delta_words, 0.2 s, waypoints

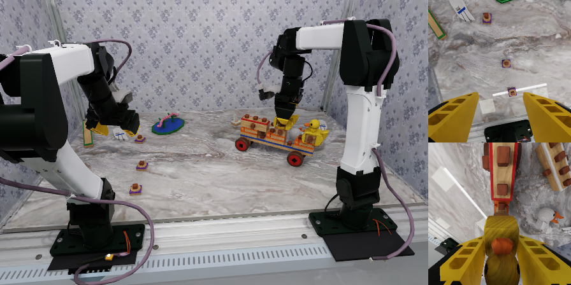R 232 358 783, -2 100 -1, 49 2 87, 42. L -268 343 655, 5 93 37, 99 0 -13, 70. Camera 510, 0 50 87, 100 0 0

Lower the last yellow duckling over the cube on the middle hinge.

R right 1 down 10 near 1 tipaway 0 close 42 L right 0
